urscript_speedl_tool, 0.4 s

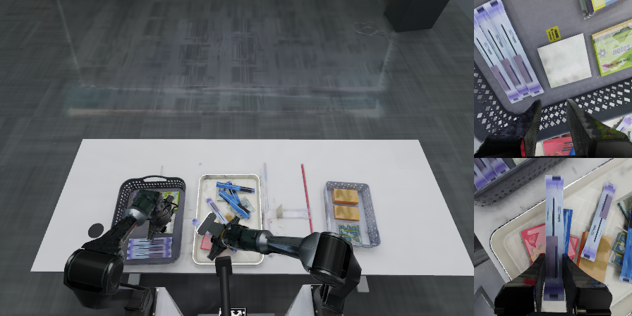R -76 947 273, -32 91 27, 55 -5 83, 19. L -269 937 317, -2 100 2, 31 -1 95, 30. Camera 1031, -1 84 54, 100 1 0

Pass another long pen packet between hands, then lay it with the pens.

speedl(in_tool([0.052, -0.011, -0.006, 0.06, 0.01, 0.00]), a=5) # right
rq_move(238) # right
speedl(in_tool([-0.100, 0.085, -0.053, -0.01, -0.03, 0.41]), a=5) # left
rq_move(176) # left
